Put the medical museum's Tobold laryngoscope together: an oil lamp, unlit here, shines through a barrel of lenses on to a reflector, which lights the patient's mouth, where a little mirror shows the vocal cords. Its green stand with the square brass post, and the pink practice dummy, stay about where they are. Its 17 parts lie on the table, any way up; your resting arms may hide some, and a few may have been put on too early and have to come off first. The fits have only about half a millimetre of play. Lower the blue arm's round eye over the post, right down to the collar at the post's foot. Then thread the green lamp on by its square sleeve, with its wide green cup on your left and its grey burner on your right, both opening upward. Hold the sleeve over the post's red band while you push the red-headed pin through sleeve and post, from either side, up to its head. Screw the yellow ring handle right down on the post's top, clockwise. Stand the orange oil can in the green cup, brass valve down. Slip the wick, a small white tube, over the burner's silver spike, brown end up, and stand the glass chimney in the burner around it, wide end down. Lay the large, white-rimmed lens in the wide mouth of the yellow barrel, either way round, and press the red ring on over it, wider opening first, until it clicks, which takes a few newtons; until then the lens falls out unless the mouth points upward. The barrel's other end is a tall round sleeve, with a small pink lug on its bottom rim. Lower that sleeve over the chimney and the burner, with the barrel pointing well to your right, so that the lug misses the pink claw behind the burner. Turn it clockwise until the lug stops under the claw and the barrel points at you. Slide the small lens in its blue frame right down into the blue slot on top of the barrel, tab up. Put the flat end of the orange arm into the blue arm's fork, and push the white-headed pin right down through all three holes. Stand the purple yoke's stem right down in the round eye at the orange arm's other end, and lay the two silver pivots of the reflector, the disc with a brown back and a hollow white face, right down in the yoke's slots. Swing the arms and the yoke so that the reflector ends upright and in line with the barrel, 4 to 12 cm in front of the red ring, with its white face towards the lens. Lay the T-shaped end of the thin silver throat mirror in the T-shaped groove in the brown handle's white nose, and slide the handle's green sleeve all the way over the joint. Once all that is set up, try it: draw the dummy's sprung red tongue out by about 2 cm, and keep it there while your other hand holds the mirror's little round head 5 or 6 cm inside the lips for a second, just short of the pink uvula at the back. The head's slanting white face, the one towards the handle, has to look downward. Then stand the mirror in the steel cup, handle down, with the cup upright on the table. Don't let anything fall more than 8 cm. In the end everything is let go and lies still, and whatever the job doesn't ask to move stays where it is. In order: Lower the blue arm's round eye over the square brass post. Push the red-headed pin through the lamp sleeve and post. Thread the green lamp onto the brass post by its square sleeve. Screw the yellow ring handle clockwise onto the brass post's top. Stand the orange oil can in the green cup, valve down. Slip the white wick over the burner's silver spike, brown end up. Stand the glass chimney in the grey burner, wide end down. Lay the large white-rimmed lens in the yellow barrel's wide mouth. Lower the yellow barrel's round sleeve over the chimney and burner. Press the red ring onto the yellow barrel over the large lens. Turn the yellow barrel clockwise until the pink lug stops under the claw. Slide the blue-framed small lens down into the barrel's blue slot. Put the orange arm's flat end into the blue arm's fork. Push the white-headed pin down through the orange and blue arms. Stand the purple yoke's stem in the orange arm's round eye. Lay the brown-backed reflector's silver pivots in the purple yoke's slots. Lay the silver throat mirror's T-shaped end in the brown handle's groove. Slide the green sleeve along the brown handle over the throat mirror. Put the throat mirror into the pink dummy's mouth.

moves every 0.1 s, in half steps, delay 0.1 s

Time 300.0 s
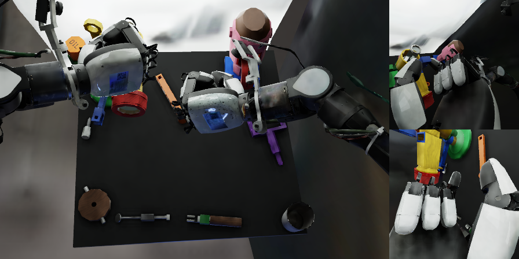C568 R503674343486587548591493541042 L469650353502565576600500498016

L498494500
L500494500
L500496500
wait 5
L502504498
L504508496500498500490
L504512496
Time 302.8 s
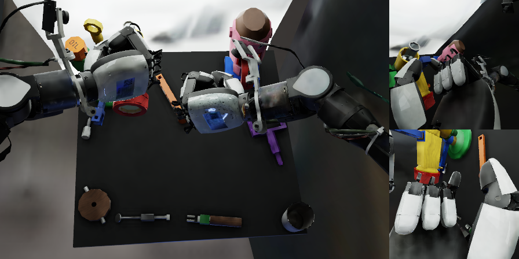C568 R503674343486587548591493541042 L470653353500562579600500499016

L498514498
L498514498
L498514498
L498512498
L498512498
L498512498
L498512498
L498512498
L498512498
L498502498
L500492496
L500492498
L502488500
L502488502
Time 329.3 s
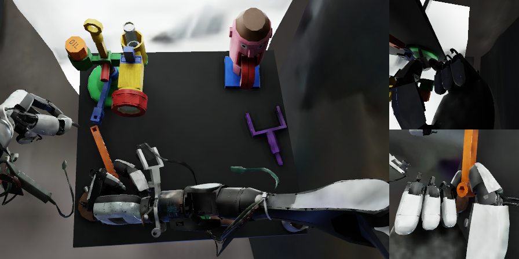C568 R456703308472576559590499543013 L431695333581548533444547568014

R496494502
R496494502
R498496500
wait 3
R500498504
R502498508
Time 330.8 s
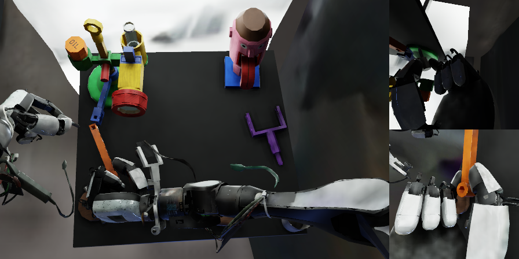C568 R456702309472576559590500544013 L431695333581548533444547568014

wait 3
R502502504
R502502506
hold
R500502502
R500502498
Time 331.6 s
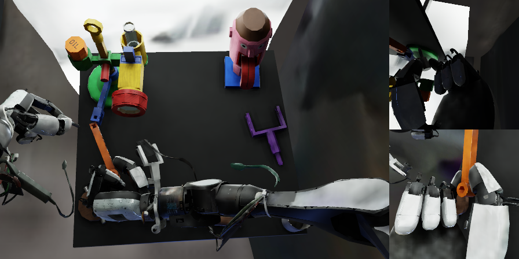C568 R456702310472576559590499543013 L431695333581548533444547568014

hold
R500504498
R500504500
R500504500
hold
R500502500
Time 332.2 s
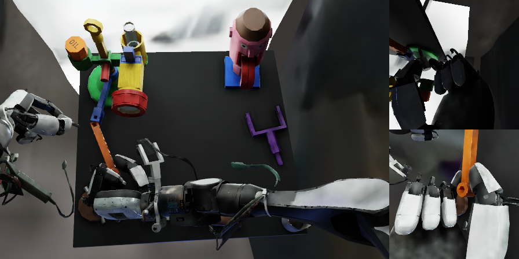C568 R456702310472575560590499543013 L431695333581548533444547568014

R500500502
hold
hold
hold
hold
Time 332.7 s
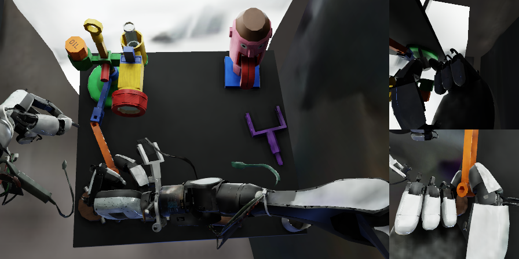C568 R456702311472575560590499543013 L431695333581548533444547568014

R500500506
R501500512
R501498514
R503498516
R503498516
R503500516
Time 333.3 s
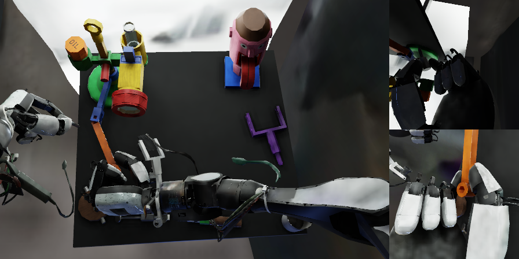C568 R456702313471575559590500544013 L431695333581548533444547568014

R500500510
hold
hold
hold
R502498504 L506478492505510512490
R504498506 L511456485509520524490
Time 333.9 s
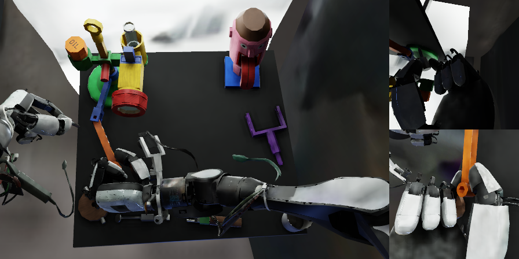C568 R456702314471575559590500544013 L431695333580550532444546569014

R504500506 L516448491513522525490
R504500506 L510456498513520525490
R502500506 L512466503513522525490
R502498504 L518470509513522525490
L525468513515520527490
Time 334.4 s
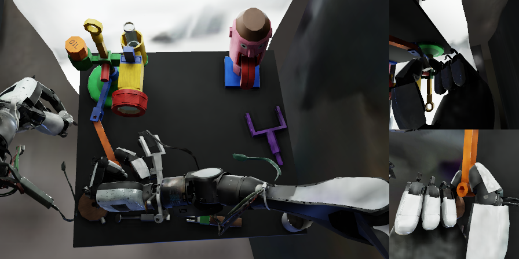C568 R456702314471575559590500545013 L434686332572566521452526584014

L531464513515520527490
L539474514511518526490
L543486516507516520490
L543496514505514516490
L530498509504508508490
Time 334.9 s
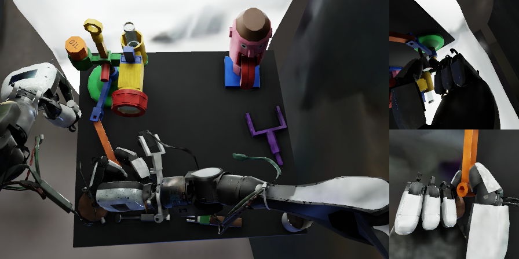C568 R456702314471575559590500544013 L440681335558580518461507592014

L520508505502506504490
L510514504
L506516504500502504490
L506516504500502506490
L506516504
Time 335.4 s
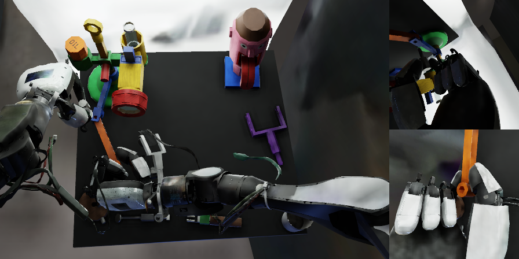C568 R457702315471575559590500544013 L444683336556581517465505594014

L508516504500502504490
L506512504
L502506502
hold
hold
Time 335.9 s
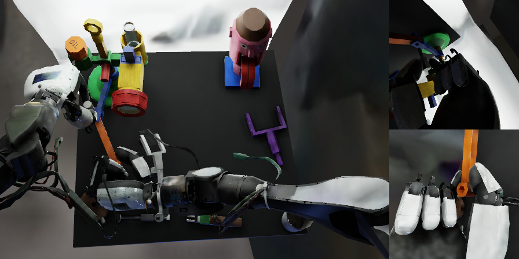C568 R457702315471575559590500544013 L446685336554583516467504594014

hold
R500502496 L500504500
R500504494 L502510500498500502490
R500504496 L504512500
R502504498 L506512500500500504490
R502504498 L504508500
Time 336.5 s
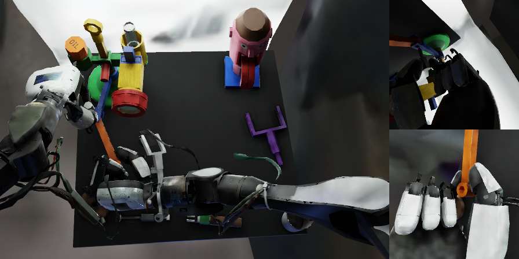C568 R457702315471575559590500544013 L446687337553583516466504594014

R500504496 L502504500
R500504498
hold
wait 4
R502502496 L506502496
R502502494 L508502494
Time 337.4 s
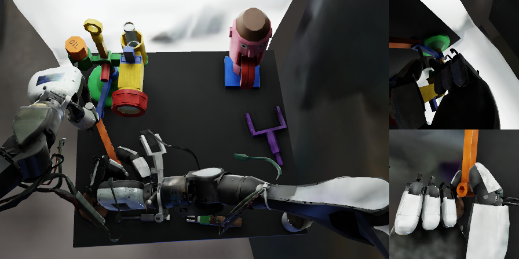C568 R457702315471575560590500544013 L446687337552584516466503594014

R502502496 L506500496
R500504494
R500502494
R500502494
R500502496
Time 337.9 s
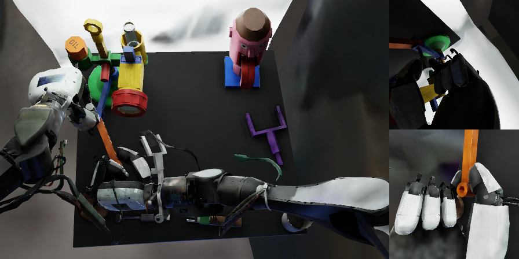C568 R457702315472575560590500543013 L446688336552584516465503594014

R500502496
R500502496
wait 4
R500502496 L500500500
R500502494 L504502500
R500502494
R500502496
R498502496
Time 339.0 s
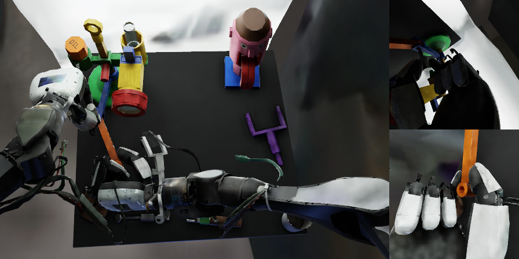C568 R458702315472575560590499543013 L447688336552584516465503594014

R498502496
R498502496
R498502496
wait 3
R498502496
R498500494 L502502500
R498500496 L502506500500502498490
R498500496 L500512502
R498502496 L498514500
R500500496 L500516498
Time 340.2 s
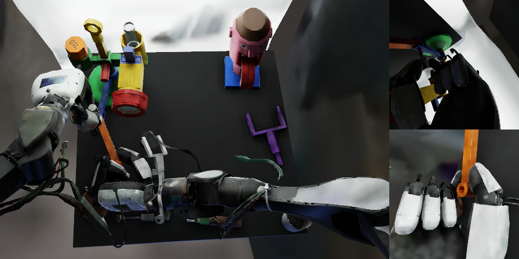C568 R458702315472575561590499543013 L447688336553583517466503594014

L502516498
L504516500
L502514500
L502510500
L502504500
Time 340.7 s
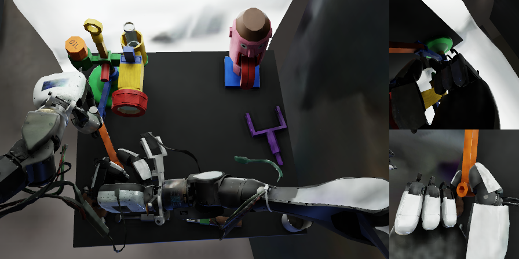C568 R457702314472575560590499543013 L447691336553583516466503594014

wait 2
L502506500
L502512500
L502514500
L502516500
L502516500
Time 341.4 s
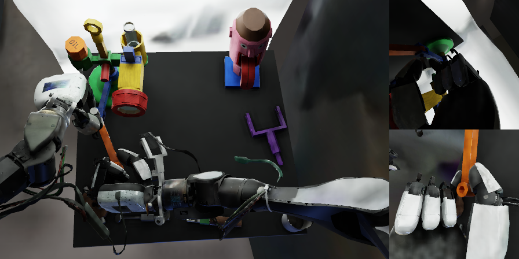C568 R457702314472575560590499543013 L447692336553583516466503594014

L502520500
L500518500
L502516500
L502514500
L502514500
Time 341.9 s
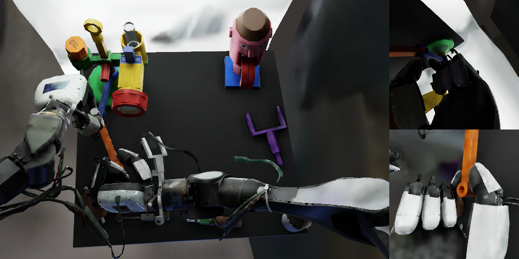C568 R457702314472575560590499543013 L447693336554583516467503594014

L504514500
L502512500
L502512500
L502512500
L502512498
L502512500
L502512500
L502512500
L502512500
L502506498
L502502496
L500504496
L498506494
L498508494
L498510494
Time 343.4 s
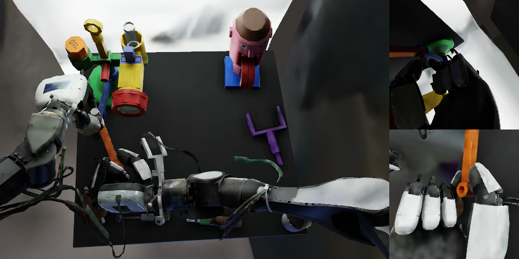C568 R457702314472575560590499543013 L447693336553583516467503594014

L498510496
L498510498
L500512498
L500512500
L498512498
L496512498
L496512498
L496512498
L496512498
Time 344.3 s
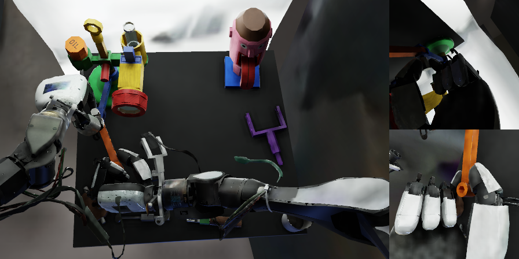C568 R457702314472575560590499543013 L448693336553583517467502594014

L496512498
L496512498
L496512498
L496512498
L496512498
L496512498
L496512498
L496512498
L496512498
L496512498
L500504498
L504498496500500500490
L506502494
L504508494498500500490
L498510494
L500510494496500500490
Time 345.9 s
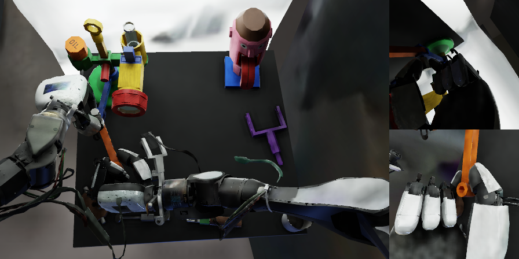C568 R457702314472575560590499543013 L448693336553583517467502594014

L500512494
L502514492494502500490
L504514492494502500490
L504514492
L504514492
L504514492
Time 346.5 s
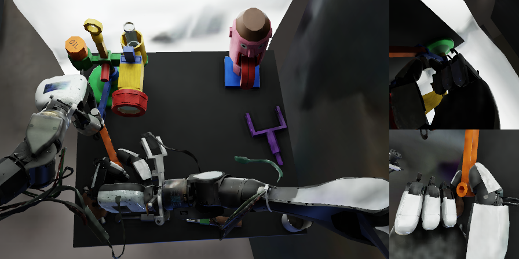C568 R457702314472575560590499543013 L448693336554583516467503594014

L504514492
L504514490
L504514490
L504514492
L504514492
L504514492
L504514492
L504514490
L504514492
L502504496498500500490
L500494498500500500490
L502494498502500506490
L502494500505500512490
L498500500502500510490
L496504500
L494506500
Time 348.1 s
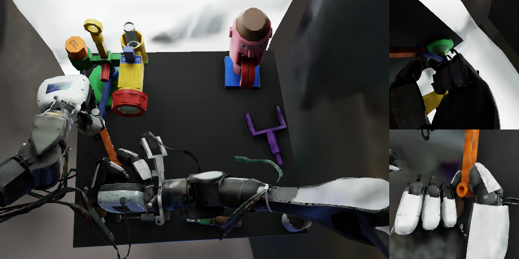C568 R457702314472575560590499543013 L448693336550585517467500594014

L496508500
L498510498
L500510498
L500512498
L500512498
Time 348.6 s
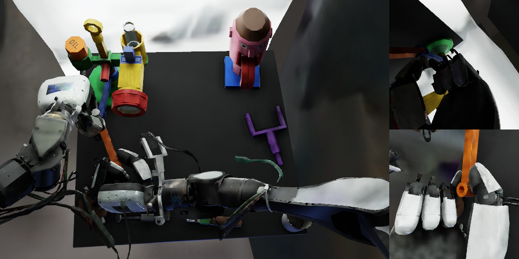C568 R457702314472575560590500543013 L448694336550585518467499594014

L498512498
L498510498
L500508498
L500508496
L498508498
L500508498
L500508498
L500508498
L500508498
L500508498
L500508498
L500508498
L500506498
L500506496
L500506496498500500490
L502510494
L504512494496500500490
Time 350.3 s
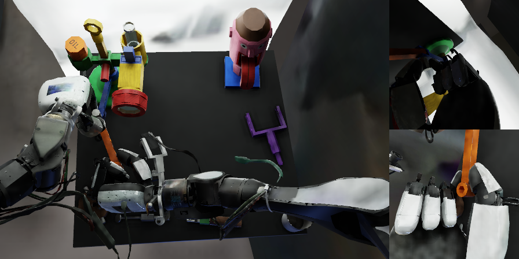C568 R457702314472575560590499543013 L448694336550585518467499594014

L504512494
L504510494
L504510494
L504510494
L504510494
L504510494
L504510494
L504510494
L504510494
L504510494
L504510494
L504510494
L504510494
L502502496498502500490
L502496500500500500490
R500500500500502500519 L502498500500500500518
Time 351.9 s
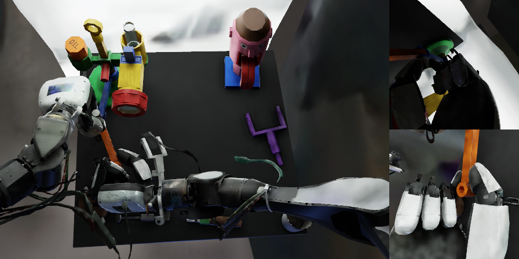C568 R457702314472575560590499543013 L448695336550585518466500594014

R500502500500502500519 L502498500500500500518
R500502500498500500512 L500498500500500500513
R500496508502500500509 L500498500502500500508
R501492512504502500506 L498498500502500500506
R500492510502502500505 L496498500500500500505
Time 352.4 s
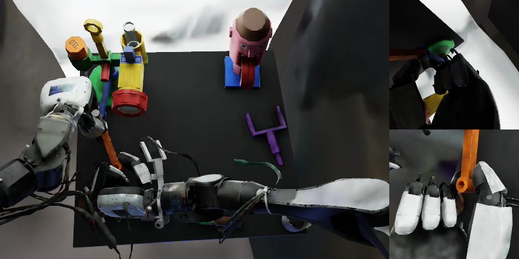C568 R457704312472576559590500544021 L448695336549585518467500594020

R500494506500502502505 L496496500
R502496504500500500505 L498496502
R508470490 L498476500
R511436477 L496454498
R531422483496502506505 L484432493504500498506
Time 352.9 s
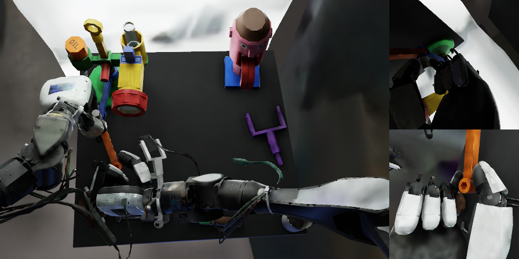C568 R457700311473576559590499543022 L448693336549586516468500595021

R552430494492504508505 L475424487506500496506
R575466515486506505509 L465456480508504500512
R590492532482508503508 L459488478508506502511
R592504538484508501507 L455512472506510508509
R565504527490504500506 L467510479504508508506
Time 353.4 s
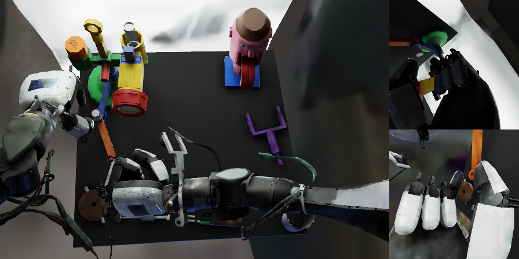C568 R468690309469581549590510541025 L444683332551584519472495596028

R563506519490502498509 L469516481503508512510
R571506513482502499509 L475520481503510512510
R583506514480502499507 L473526477503512516508
R561504515490502498506 L479516485502508510506
R561504517490502494511 L483516487502508510510
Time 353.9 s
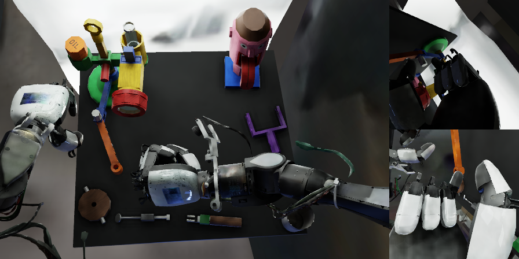C568 R483691312469588537591516539030 L438688328546587517480491598034

R571506513482502493510 L485520485503512512510
R581502516482500493508 L483526481503514514508
R585500530482504491514 L489526476503516512511
R586500536481504489513 L495526474500518510510
R582498536481504489510 L497526472500520508508
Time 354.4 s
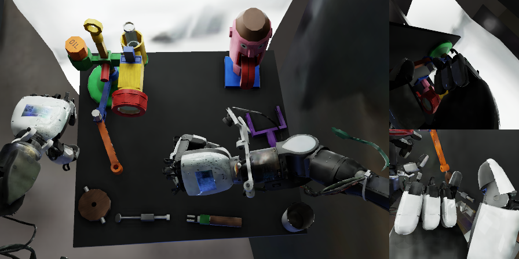C568 R497693314474594521592517535037 L437692324543589515490488599040

R578500535481502489514 L500522466498522506512
R578504535481500489512 L500520458496524504511
R571504531483498489510 L500516458494522502509
R569506531483498487513 L494512454492520504514
R567508531481498487511 L492504454492518502513
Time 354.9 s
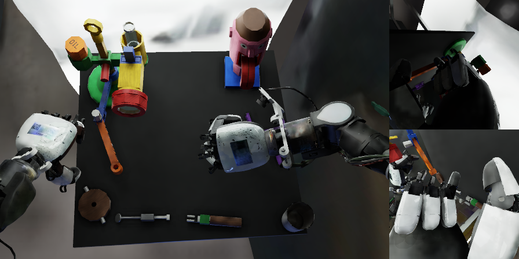C568 R518695322486599501594513531050 L438698314544590503509492599050

R567510531481500487509 L490500452490518502510
R537506518490498492506 L489498472494512504507
R535504518490500490510 L487496481498514504513
R547504522481500487509 L491494478498518500512
R555504530481500487508 L489496474498522502510
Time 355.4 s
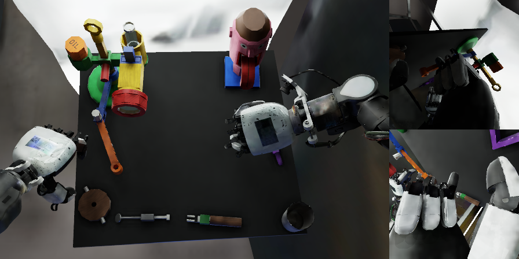C568 R532697327496599486595508529057 L439698305545589491523499597060

R535504522492502492506 L489496486500514502507
R523514511492502492508 L495500488500516502510
R520522501488500493507 L503502482500520498509
R522524503488500493506 L505504480500520498508
R518520501492500494505 L501504488500514498506
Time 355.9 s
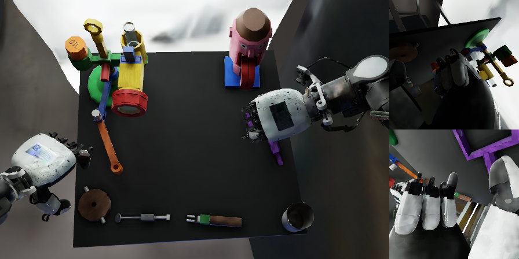C568 R542699332503597477596503526062 L439698299544588482538500593068

R504512498496500496505 L506510490498510498507
R498506496498500498505 L508514490498508500507
R496504496 L509514488498506500506
L510512490498506498505
L508512490498506498505
